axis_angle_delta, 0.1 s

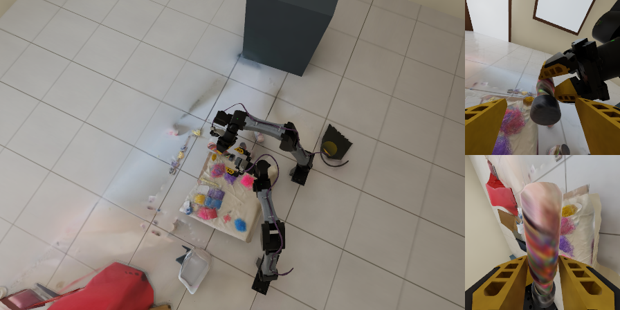R 459 -166 177, 11 68 -72, -21 -70 -69, 39. L 395 -143 188, 99 -10 -13, -6 -96 29, 93. Camera 292 104 1285, 10 -24 -97, -92 -40 1

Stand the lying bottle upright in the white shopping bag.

right position: 0.0 0.0 -0.2; rotation: -0.05 1.00 -0.05 0.3; gripper: 0.0
left position: 0.0 -0.4 -0.4; rotation: 0.16 0.33 -0.93 2.2
